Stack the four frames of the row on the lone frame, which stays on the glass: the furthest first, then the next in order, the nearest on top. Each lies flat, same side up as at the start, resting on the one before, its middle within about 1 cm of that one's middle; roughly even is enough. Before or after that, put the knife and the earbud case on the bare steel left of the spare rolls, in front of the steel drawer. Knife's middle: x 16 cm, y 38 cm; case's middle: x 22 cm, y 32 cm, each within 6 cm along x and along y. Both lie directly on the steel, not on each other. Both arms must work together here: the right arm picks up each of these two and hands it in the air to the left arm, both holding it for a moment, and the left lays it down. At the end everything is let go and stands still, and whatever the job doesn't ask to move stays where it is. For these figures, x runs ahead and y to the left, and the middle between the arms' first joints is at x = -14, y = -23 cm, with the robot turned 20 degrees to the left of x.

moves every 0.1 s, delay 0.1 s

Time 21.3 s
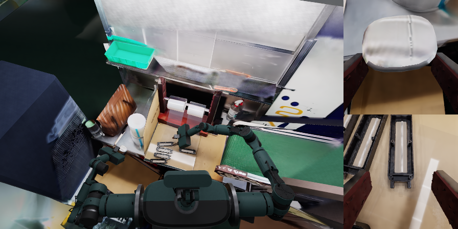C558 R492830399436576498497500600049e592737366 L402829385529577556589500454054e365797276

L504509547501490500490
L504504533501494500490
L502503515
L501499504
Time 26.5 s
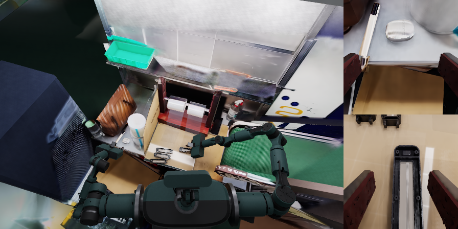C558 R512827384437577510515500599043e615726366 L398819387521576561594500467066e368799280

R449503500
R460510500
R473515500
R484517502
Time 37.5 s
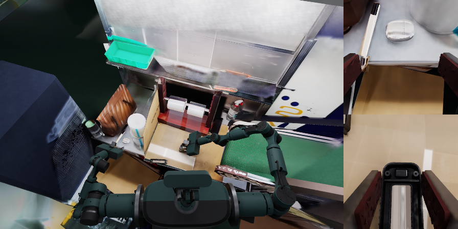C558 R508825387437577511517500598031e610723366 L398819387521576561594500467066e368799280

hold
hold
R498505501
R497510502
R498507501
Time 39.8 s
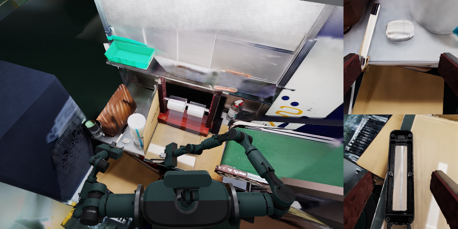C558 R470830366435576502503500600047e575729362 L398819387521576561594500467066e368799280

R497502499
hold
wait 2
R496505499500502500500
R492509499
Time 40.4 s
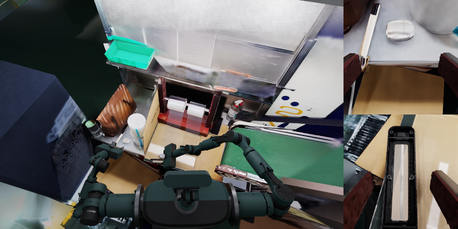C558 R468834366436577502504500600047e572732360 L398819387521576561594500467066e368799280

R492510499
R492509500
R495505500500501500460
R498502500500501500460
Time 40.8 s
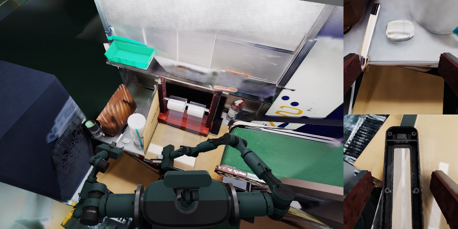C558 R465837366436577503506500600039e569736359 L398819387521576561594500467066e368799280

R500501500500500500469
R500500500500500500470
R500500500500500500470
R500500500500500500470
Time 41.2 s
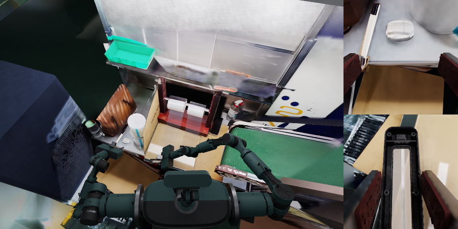C558 R464837366436576504506500600031e569735359 L398819387521576561594500467066e368799280

R504490500
R507478499
R522474506500502500490
R537475514501505500490
R548476521501507500490
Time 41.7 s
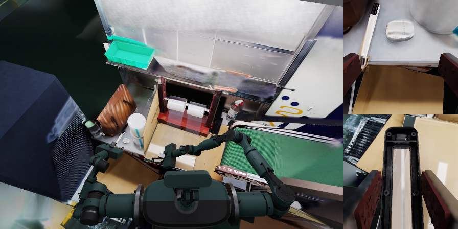C558 R471829366436576505508500600031e575727361 L398819387521576561594500467066e368799280

R556478523500507500490
R560485526500505500490
R561492524500503500490
R558497524
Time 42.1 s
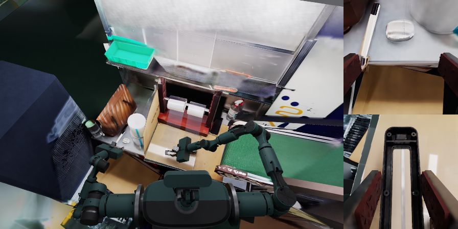C558 R491822375436576510515500599031e595720366 L398819387521576561594500467066e368799280

R556501523
R543502517
R527501510
R512501505
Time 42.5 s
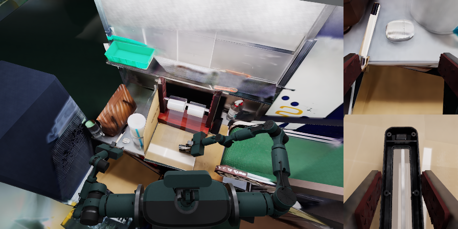C558 R516822385437577511517499599031e617719365 L398819387521576561594500467066e368799280

R502500501
hold
hold
R498506502
R495511504
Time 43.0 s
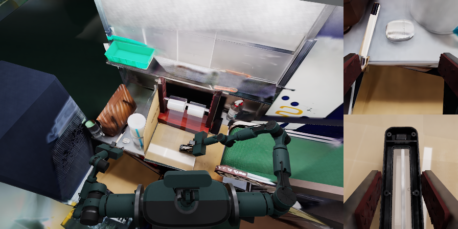C558 R518822385437577511517500599031e619720365 L398819387521576561594500467066e368799280

R497508503
R499504500
R500501500500501500517
R500500500500501500517
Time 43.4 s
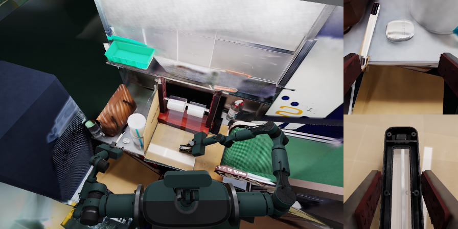C558 R517825386437577511517500599033e618723365 L398819387521576561594500467066e368799280

R500500500500500500511
hold
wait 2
R501488500
R502476500
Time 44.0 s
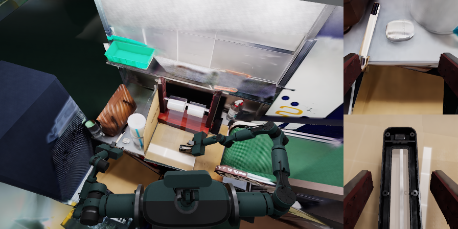C558 R517824386437577512517499598047e619721365 L398819387521576561594500467066e368799280

R518468498
R532463495
R528472495
R521480499
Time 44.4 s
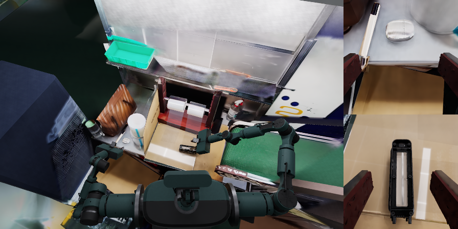C558 R524810385436576512517500598047e625710362 L398819387521576561594500467066e368799280

R511491499
R502498500
hold
hold
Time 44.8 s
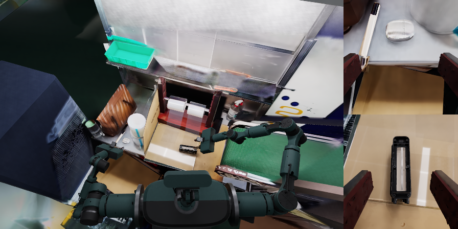C558 R528807384436576511517500598047e630706360 L398819387521576561594500467066e368799280

hold
hold
hold
hold
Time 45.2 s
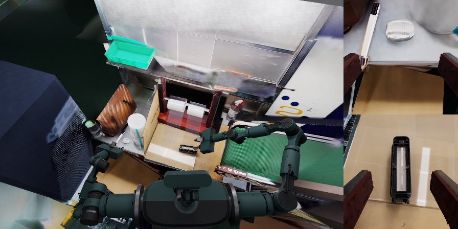C558 R528807384436576511517500598047e630706360 L398819387521576561594500467066e368799280

hold
hold
hold
hold
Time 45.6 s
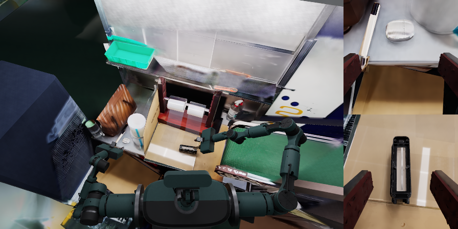C558 R528807384436576511517500598047e630706360 L398819387521576561594500467066e368799280

hold
hold
hold
hold
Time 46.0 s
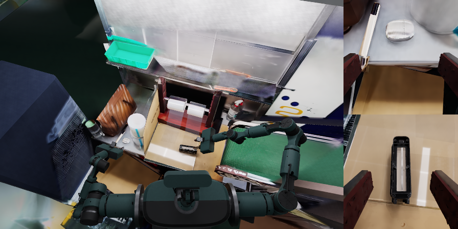C558 R528807384436576511517500598047e630706360 L398819387521576561594500467066e368799280

done
